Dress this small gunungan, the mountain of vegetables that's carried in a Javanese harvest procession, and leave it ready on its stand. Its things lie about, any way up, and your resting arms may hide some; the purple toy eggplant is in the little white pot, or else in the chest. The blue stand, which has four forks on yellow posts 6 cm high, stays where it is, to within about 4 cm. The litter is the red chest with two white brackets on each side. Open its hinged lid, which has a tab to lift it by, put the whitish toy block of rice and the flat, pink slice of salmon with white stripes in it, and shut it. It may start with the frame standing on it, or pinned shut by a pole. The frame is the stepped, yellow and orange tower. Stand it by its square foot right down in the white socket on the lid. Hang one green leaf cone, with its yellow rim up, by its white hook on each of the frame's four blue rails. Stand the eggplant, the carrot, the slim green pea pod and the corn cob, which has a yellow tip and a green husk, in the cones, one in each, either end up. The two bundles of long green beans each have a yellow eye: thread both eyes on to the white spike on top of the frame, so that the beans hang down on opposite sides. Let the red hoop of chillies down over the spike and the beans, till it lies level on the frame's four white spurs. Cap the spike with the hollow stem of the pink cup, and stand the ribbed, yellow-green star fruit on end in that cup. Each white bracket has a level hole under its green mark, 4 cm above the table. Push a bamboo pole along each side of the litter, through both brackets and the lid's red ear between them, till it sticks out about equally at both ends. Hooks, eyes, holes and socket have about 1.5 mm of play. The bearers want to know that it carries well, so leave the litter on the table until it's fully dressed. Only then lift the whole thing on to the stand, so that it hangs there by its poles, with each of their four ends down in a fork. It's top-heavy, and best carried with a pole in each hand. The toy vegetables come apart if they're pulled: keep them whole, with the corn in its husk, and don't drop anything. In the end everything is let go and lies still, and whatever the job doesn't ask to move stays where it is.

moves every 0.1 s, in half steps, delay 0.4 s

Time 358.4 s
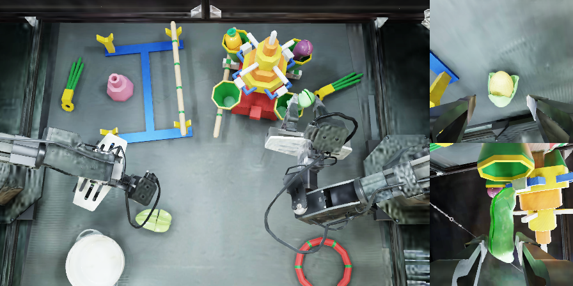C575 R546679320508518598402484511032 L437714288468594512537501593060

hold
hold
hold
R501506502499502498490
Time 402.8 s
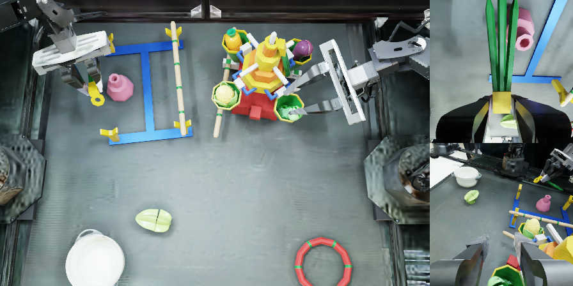C575 R534672311418551475464488593029 L441697329526590465406515468019

R487510460509480496500 L549470503491486489490
R491510458507480497500 L549470503491488489490
R494514450508478494500 L558464503488482488490
R496518434510472493500 L571456502487480486490
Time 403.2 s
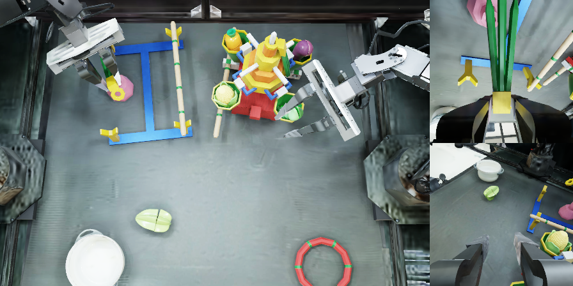C575 R532676300426557463448487584029 L453689329539585464413520454019

R495510452507480497500 L550470500491488489490
R500512454507482495500 L551470502489488489490
R503516446508480494500 L558462503486484488490
R507522430509472492500 L571454504485480485490
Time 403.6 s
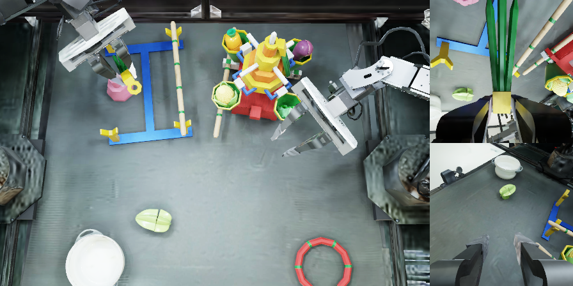C575 R531680291434561456436486576029 L463682330548580464420523444019

R506516452507480495500 L549468503489488489490
R511520454507482495500 L549470503489488489490
R515526448508480494500 L560464507486482488490
R520532430509474490500 L571458504483480486490
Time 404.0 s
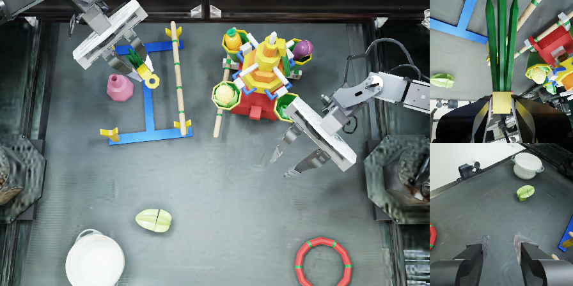C575 R532683281443566451427486567029 L472676330557574464428524435019

R526538428511470489500 L575456507482480484490
R530544433511470489500 L576456509482480484490
R529544440511472489500 L572458510485480485490
R529548442511472489500 L575458512484480483490
